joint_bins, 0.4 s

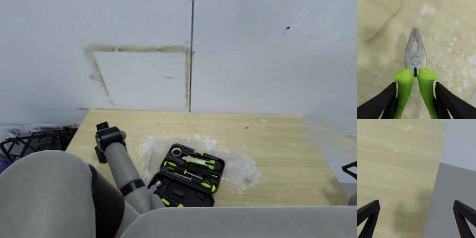R joints 39 50 53 -113 19 45 -53, 360 -536 147, 57 9 -82, 17 -99 1, 89. L joints 14 -16 23 -119 -29 73 -18, 474 334 79, 43 20 -88, 45 -89 2, 47. Torso joints 720. Base. Camera 65 59 699, 69 1 -72, 0 -100 -2

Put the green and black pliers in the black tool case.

128 128 128 128 128 128 128 252 151 188 95 90 132 151 84 5 128 128 128 128
